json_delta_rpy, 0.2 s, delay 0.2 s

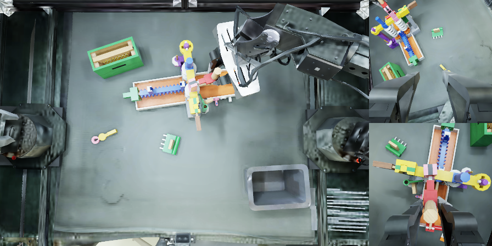R 145 -74 194, -8 27 -96, 95 32 1, 22. L 11 308 320, 0 -68 -73, -92 29 -27, 32. Camera -5 -7 717, 7 1 -100, 1 -100 0

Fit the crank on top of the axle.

{"right": {"position": {"x": -2.0, "y": 4.4, "z": -0.1}, "rotation": {"roll": 0.0, "pitch": 0.1, "yaw": 0.2}, "grip": 0.27}}
